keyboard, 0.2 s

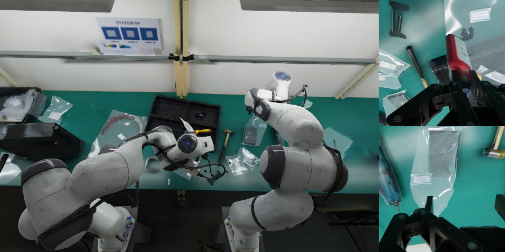R 408 965 638, 2 100 8, -98 0 18, 83. L 62 973 409, 16 94 30, -84 -3 54, 19. Camera 1189, 2 87 50, 100 -2 0

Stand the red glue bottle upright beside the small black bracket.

R> x1 L> d18 f17 s9 e3 x19
